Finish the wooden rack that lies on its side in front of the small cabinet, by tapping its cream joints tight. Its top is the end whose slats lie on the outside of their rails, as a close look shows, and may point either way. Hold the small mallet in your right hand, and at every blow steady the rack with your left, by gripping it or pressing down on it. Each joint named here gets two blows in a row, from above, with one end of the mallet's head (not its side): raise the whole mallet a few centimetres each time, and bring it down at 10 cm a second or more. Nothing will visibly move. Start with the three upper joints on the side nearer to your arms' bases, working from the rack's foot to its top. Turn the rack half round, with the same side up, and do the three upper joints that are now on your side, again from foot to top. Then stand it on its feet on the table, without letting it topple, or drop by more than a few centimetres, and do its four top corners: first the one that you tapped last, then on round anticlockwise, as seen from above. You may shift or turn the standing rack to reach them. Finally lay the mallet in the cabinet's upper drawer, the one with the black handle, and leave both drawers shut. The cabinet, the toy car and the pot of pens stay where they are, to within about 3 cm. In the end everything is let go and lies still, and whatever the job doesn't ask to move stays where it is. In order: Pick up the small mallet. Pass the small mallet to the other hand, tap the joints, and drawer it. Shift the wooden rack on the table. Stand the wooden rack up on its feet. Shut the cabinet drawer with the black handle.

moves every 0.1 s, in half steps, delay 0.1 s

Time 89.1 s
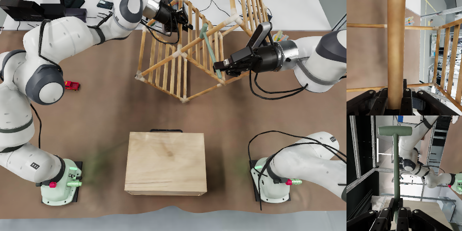C565 R529629349402500479497599511012e649638257 L520682443584554498554416501018e393641348

L507424488503500488490
L503442490502500492490
L500468496
L498494499
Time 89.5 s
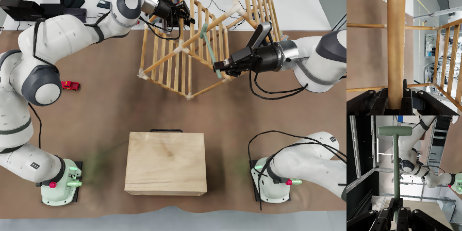C565 R529629349402500479497599511012e649638257 L521672441587549499549413499018e392640346

L498510503
L500516504
L501514503
L502512501
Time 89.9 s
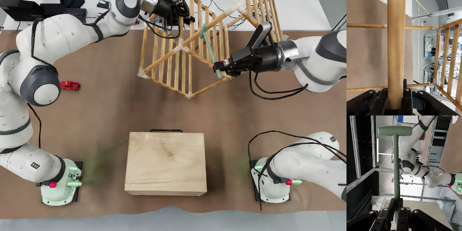C565 R529629349402500479497599511012e649638257 L521671441587549500549413499018e391639346

L502508501
hold
hold
L501496498
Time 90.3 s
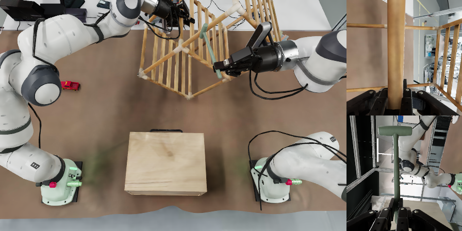C565 R529630349402500479497599511012e649638257 L521672441587549499549413500018e392640346

L501496498
L520502502500500484490
L537506504500500468490
L550524509501500452490
L555546514500498444490
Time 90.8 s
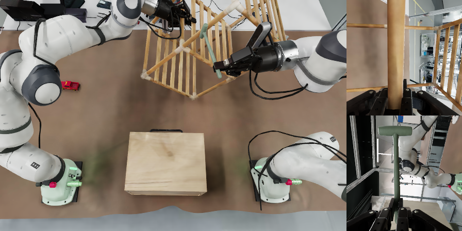C565 R529630349402500479497599511012e649638257 L524672441591542498542409500018e392641347

L546568516501498447490
L537580515500496449490
L525580513501496452490
L517574510501498454490
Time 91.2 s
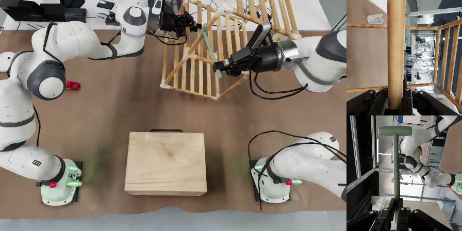C565 R529630349402500479497599511012e649638257 L531682442599516498516401501018e392648354

L510566506502498457490
L507558500502500457490
L504550493502504457490
L503542488500506456490
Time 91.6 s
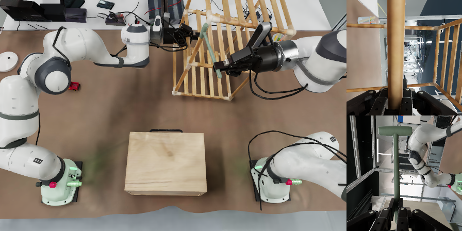C565 R529630349402500479497599511012e649638257 L532696445600498502498400501018e391657362

L501540487502506466490
L502538489501506475490
R494498529498504496490 L502522489501504482490
R486494559496506491490 L500508488500504484490
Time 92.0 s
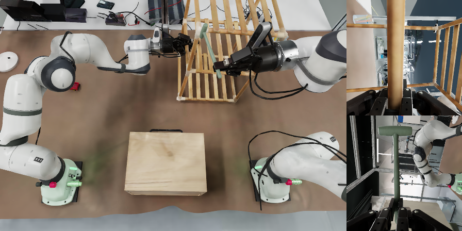C565 R529630350402500479498599511012e648637257 L532707445599489501489401501018e390665368

R481492579495508488490 L499496486502506485490
R477488598493508484490 L497496482501506487490
R475490606492508482490 L495504481502506489490
R475492606492508482490 L495510481502506492490
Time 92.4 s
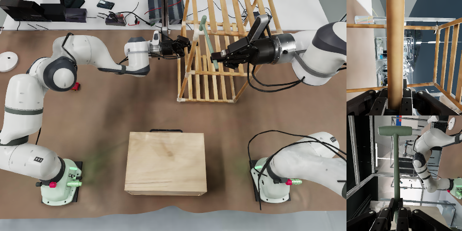C565 R527629359401502484500600509012e645633262 L531711446599487502487401501018e390668369

R473492605491506481490 L494518478503506495490
R473494605491506481490 L495524476503506499490
R474494603491506481490 L494530475503506502490
R473494605492506482490 L495536474504506505490
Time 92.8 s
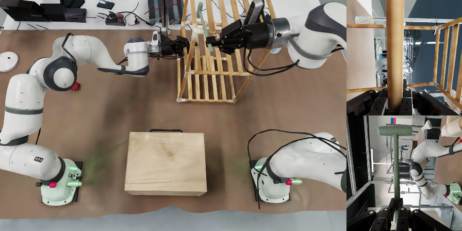C565 R524628373401506488506600506012e640626272 L530712446599487502487401502018e390668369

R473494605493508480490 L495544474504506509490
R472494602493508480490 L495550474505506512490
R472494602491506481490 L495550474505506512490
R473492605491506481490 L495550474505506512490
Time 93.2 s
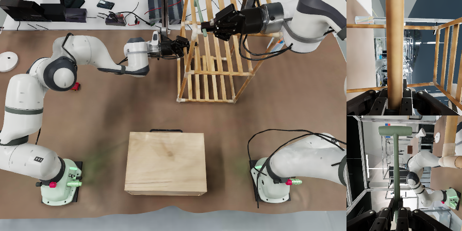C565 R521627387401512492511599503012e634622283 L530712446599487502487401502018e390668369

R476494604491506481490 L495550474505506512490
R475494606492508482490 L495550474505506512490
R474494608492508482490 L496546472503506511490
R476494604491506483490 L499534474502506508490
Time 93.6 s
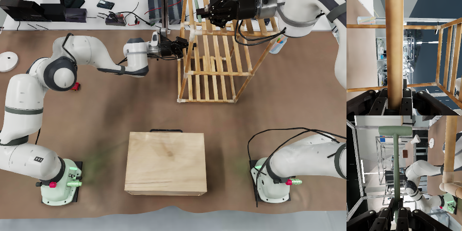C565 R518626401402517495517599499012e629619294 L529715446599489502489401501019e389668369

R475494606490506482490 L503518479504504505490
R475494609490508482490 L505512484
R476496607491508483490 L505512484
R476496607491508483490 L505512484
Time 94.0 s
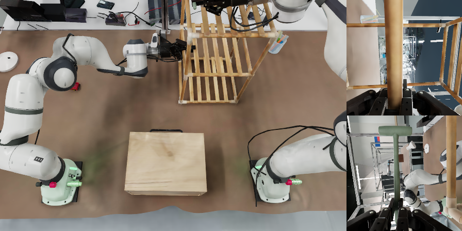C565 R514626415403522498522597495012e624619305 L529716445600490501490401501019e389668370

R477496610491508483490 L504512486
R478494608490508482490 L504510486
R479496611490508482490 L504510486
R479496611491508483490 L503510488
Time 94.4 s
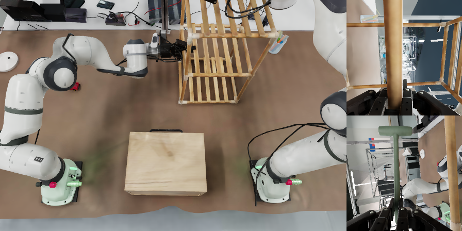C565 R511625429404528501528596491012e620620317 L529717445600490500490400500019e389668369

R480496604491508483490 L503510490
R485498584492506486490 L502510492
R487500573494506490490 L503510495
R490502564495504492490 L502510497
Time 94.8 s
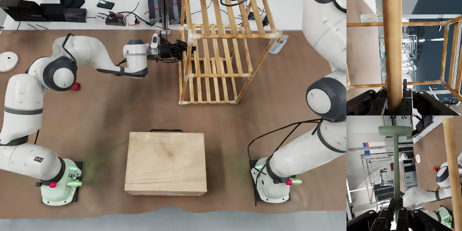C565 R508625441406533503532594488012e616623329 L529717444600491500491400500019e389668369

R494504557495502492490 L502510497
R496504551497502494490 L501510498
R498504543497502494490 L501510498
R500504535495502492490 L501510498
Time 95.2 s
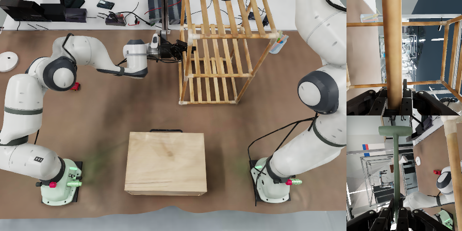C565 R506626448406533504533594488012e613626336 L529717443600491499491400500019e389668369

R502504532495502492490 L501510498
R503504530495500492490 L501510498
R503506527495500492490 L501510498
R504508525495500492490 L501510498
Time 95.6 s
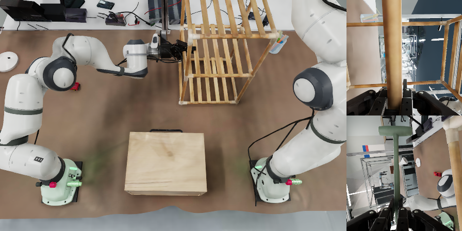C565 R505626452406534505533594487012e612628339 L529717443600491499491400500019e389668369

R506508517495500492490 L501510498
R507506511495500492490 L501510498
R509504505495498492490 L501510498
R508504502495498492490 L501510498
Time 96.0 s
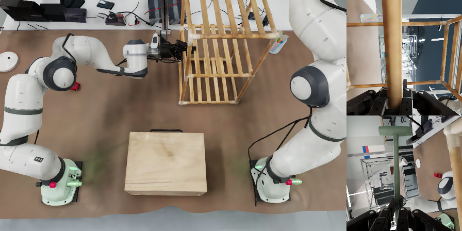C565 R505626454406534506533594487012e611629342 L529717443600491499491400500019e389668369

R509506501495498492490 L501510498
R509508501495498492490 L501510498
R509506501496498495490 L501510498
R507504500 L501510498
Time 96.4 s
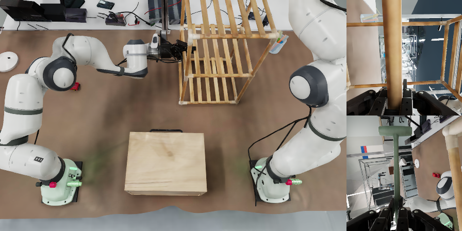C565 R505626454407536505535593486012e611630342 L529717443600491499491400500019e389668369

R506502501 L501510498
L501510498
L501510498
L501510498
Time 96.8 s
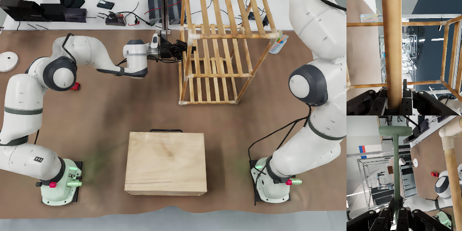C565 R506627455407536504535592485012e611630343 L529717443600491499491400500019e389668369

L501510498
L501510498
L501510498
L501510498
R501500494 L501510498
R501498487 L501510498
R501498487 L501510498
R503500488 L501510498
R513528487493504500490 L501510498
R523556485484508500490 L501510498
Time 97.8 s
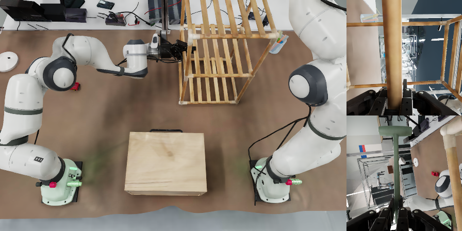C565 R505627454407536504535592485012e611630343 L529717443600491499491400500019e389668369

R531580486477510500490 L501510498
R537590485473514503490 L501510498
R538592483472516504490 L501510498
R519528483490510506490 L501510498
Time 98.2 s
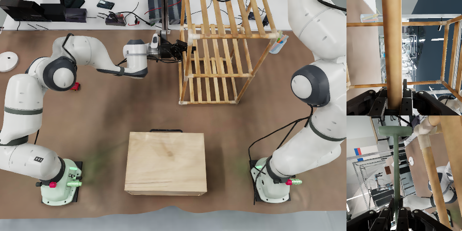C565 R508637454407538502536590475012e612629342 L529717443600491499491400500019e389668369

R504476489508504502490 L501510498
R492440490520498498490 L501510498
R480412495529494498490 L500510500
R489456496517498499490 L500510500
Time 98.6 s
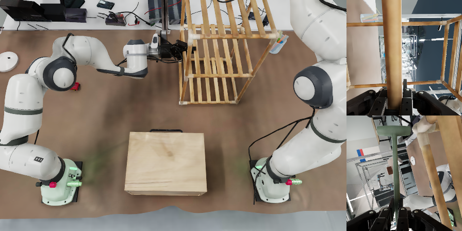C565 R508634453407536503535591477012e613628340 L529717443600491499491400499019e389668369

R500512496500502500490 L500510500
R514568499486506501490 L500510500
R524596498477510500490 L500510500
R530600497473512503490 L500510500
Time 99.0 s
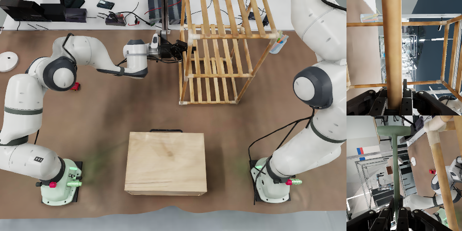C565 R508634453407537503536591478012e613628340 L529717443600491499491400499019e389668369

R515530495491508504490 L500510500
R502474497508502502490 L500510500
R492438463519498500490 L500510500
R483406430529494498490 L500510500
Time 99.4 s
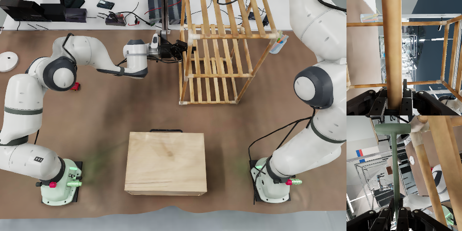C565 R509637453407536502534590474012e613628339 L529717443600491499491400499019e389668369

R488424402528496503490 L500510500
R498454390524500510490 L500510500
R512492398520504514490 L500510500
R520518400518508517490 L500510500
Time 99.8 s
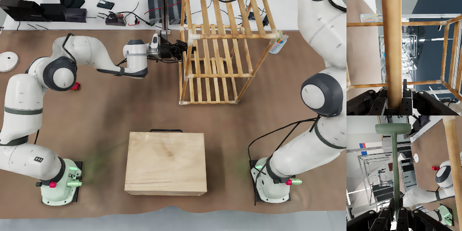C565 R506625441406534502534593485012e615624331 L529717443600491499491400499019e389668369

R525528399516510521490 L500510500
R525528399514510520490 L500510500
R528526393514510520490 L500510500
R529524392514512520490 L500510500
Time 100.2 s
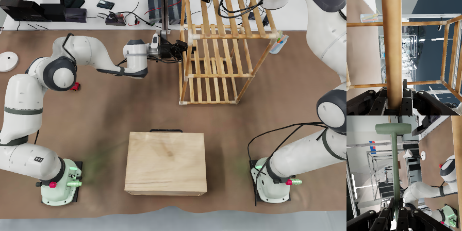C565 R506626428403525503525596491012e619620316 L529717443600491499491400499019e389668369

R529522396514512520490 L500510500
R530522395514512520490 L500510500
R532522396516512521490 L500510500
R531522400514514520490 L500510500
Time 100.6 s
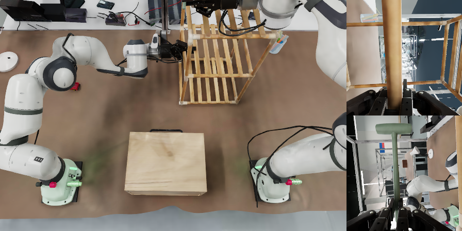C565 R507627413401516505516599496012e624619302 L529717443600491499491400499019e389668369

R532520398514514520490 L500510500
R533518397514514520490 L500510500
R533514401514512520490 L500510500
R536512400514512520490e550534388 L500510500
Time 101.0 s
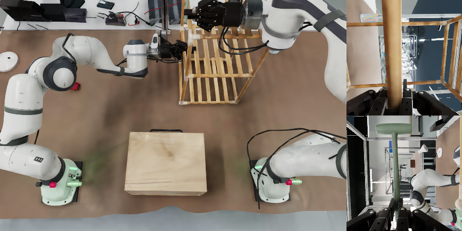C565 R508627399400506507506600501012e630620289 L529717443600491499491400499019e389668369

R536512403514512520490e551538391 L500510500
R535512409513514517490 L500510500
R534514434509514512490 L500510500
R533520445507512511490 L500510500
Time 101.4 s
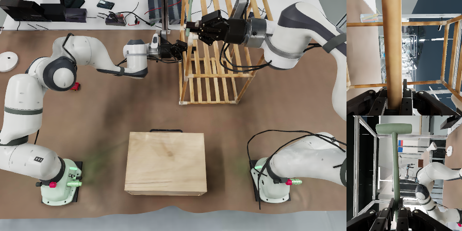C565 R510627385400496508497600507012e634624277 L529717443600491499491400499019e389668369

R529524455507512511490 L500510500
R526526460507512511490 L500510500
R523526465507512509490 L500510500
R523524469505510508490 L500510500
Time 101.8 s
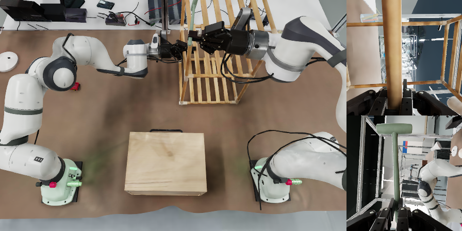C565 R511628378401492509492599510012e638627270 L529717443600491499491400499019e389668369

R523520477505510508490 L500510500
R523518481505510508490 L500510500
R522518483503510506490 L500510500
R520518482503510506490 L500510500
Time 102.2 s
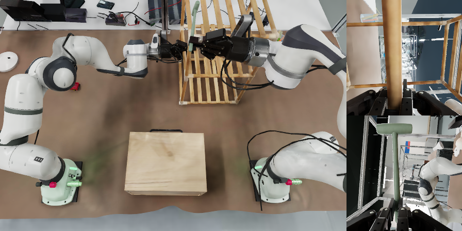C565 R512630374401489509490599511012e640629267 L529717443600491499491400499019e389668369

R520516482503510506490 L500510500
R520514486504510505490 L500510500
R518514492502510504490 L500510500
R517512499502510504490 L500510500
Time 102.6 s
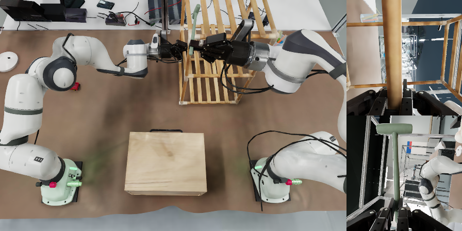C565 R512630371401487509488599512012e641630265 L529717443600491499491400499019e389668369

R518512501501510503490 L500510500
R517512503501510503490 L500510500
R517512503501510503490 L500510500
R514510499502508501490 L500510500
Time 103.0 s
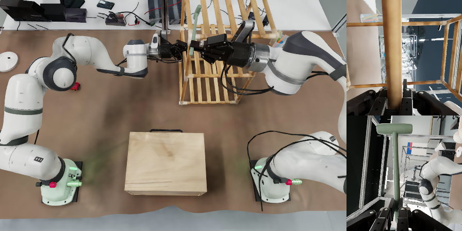C565 R513631371402487511488598513012e641630265 L529717443600491499491400499019e389668369

R511506497 L500510500
R508500498 L500510500
R504498500 L500510500
R502498504 L500510500
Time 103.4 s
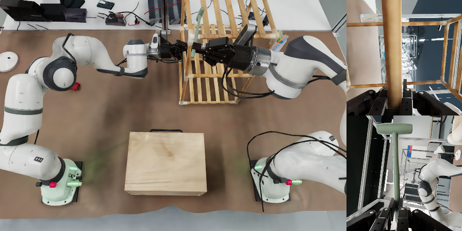C565 R514632371402486514488598514012e643632263 L529717443600491499491400499019e389668369

R500498504 L500510500
R498500503 L500510500
R496500502 L500510500
R495500501 L500510500
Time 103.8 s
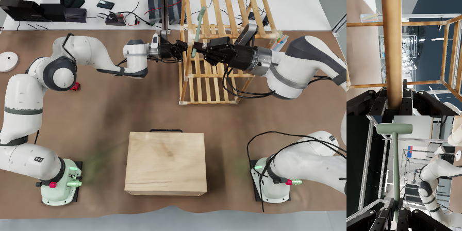C565 R515632371402486514488598514012e643632263 L529717443600491499491400499019e389668369

R496500502 L500510500
R496500502 L500510500
R496500502 L500510500
R496500502 L500510500
R496500502 L500510500
R496498502 L500510500
R497496501 L500510500
R497496501 L500510500
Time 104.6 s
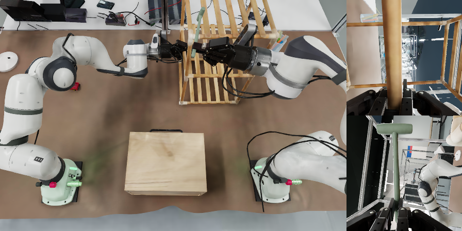C565 R515632371402486514488598514012e643632263 L529717443600491499491400499019e389668369

L500510500
L500510500
L500510500
L500510500
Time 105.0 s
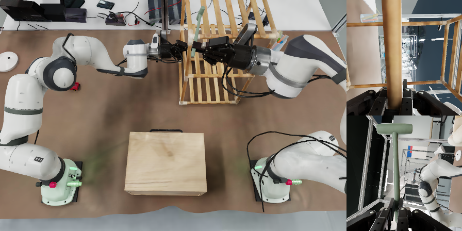C565 R514632371402486514488598514012e643631264 L529717443600491499491400499019e389668369

R484498500 L500510500
R468496500 L500510500
R469496501 L500510500
R476498502 L500510500
R490530506490500501490 L500510500
R500560504482500503490 L500510500
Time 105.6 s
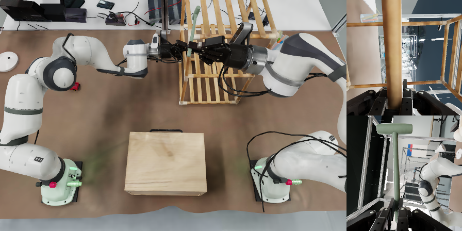C565 R511632371402486512488598514012e642630266 L529717443600491499491400499019e389668369

R503586502475498504490 L500510500
R508602498471498506490 L500510500
R513602494470496508490 L500510500
R511534493490498506490 L500510500
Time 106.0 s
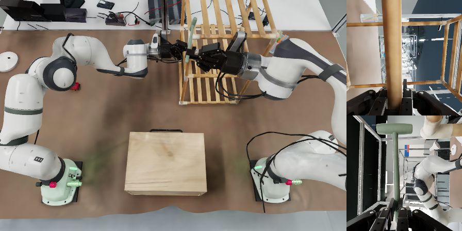C565 R510643372402487514488599502012e641629268 L529717443600491499491400499019e389668369

R506470494506500501490 L500510500
R500432496518504497490 L500510500
R499400495529506494490 L500510500
R504450498515504495490 L500510500
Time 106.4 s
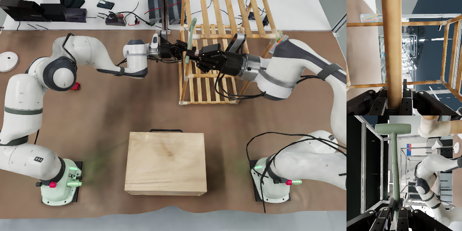C565 R510640372402484512485599505012e641628269 L529717443600491499491400499019e389668369

R508512498498504496490 L500510500
R512572500481502496490 L500510500
R513602501473500498490 L500510500
R514608496468498502490 L500510500
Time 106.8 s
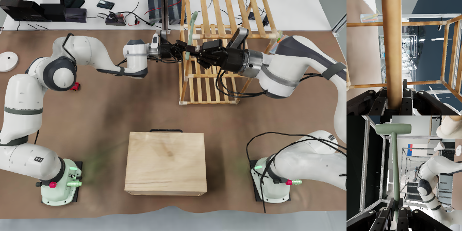C565 R510638372402486513486599507012e642629268 L529717443600491499491400499019e389668369

R509538493486498504490 L500510500
R504468493504500500490 L500510500
R535428495518502497490 L500510500
R568398499526504495490 L500510500
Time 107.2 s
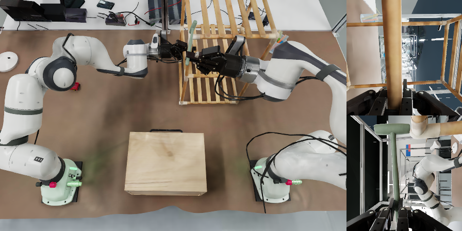C565 R511643372402485513485599503012e642628268 L529717443600491499491400499019e389668369

R598418502521504496490 L500510500
R615448503511504497490 L500510500
R613482497 L500510500
R610504491499496497490 L500510500
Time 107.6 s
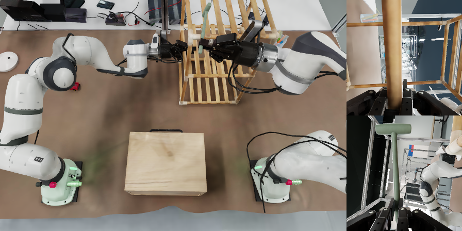C565 R522631374402485513487598515012e646632264 L529717443600491499491400499019e389668369

R609514485497494498490 L500510500
R607516484496492500490 L500510500
R607514484496492500490 L500510500
R606512482496492500490e504542449 L500510500
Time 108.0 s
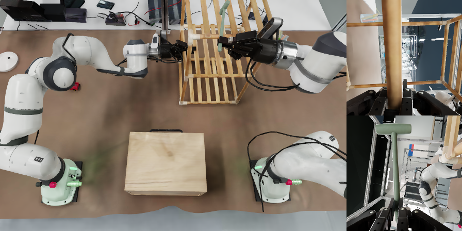C565 R537630376402485511487598515012e650636260 L529717443600491499491400499019e389668369

R603510479494494499490e499538451 L500510500
R603510479495494497490 L500510500
R603510479495494497490 L500510500
R600510480497492498490 L500510500
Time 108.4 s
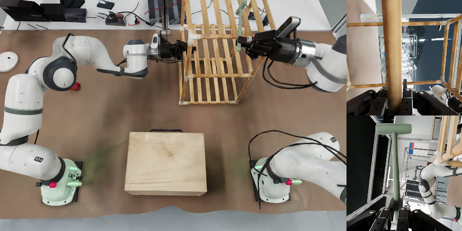C565 R552631377401485509487598515012e652639256 L529717443600491499491400499019e389668369

R600510480496492500490 L500510500
R597510481496492500490 L500510500
R595508482494492499490 L500510500
R595504482495492497490 L500510500
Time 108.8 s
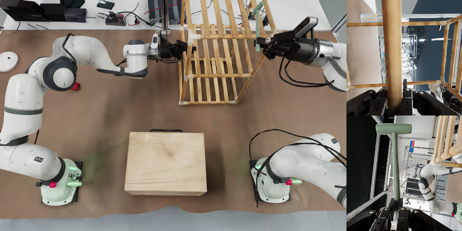C565 R567632377401485506486598515012e653641255 L529717443600491499491400499019e389668369

R595500484495492497490 L500510500
R590498486495492497490 L500510500
R565498488495494497490 L500510500
R554500488495494497490 L500510500
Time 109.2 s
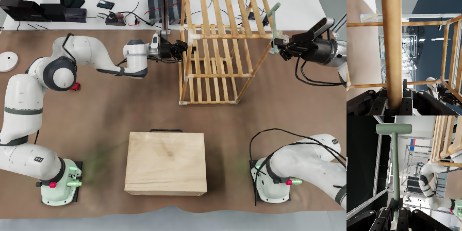C565 R581632377401484505485598515012e655642254 L529717443600491499491400499019e389668369

R544502489495494497490 L500510500
R542504488494492494490 L500510500
R541502489493494496490 L500510500
R535502488493494496490 L500510500
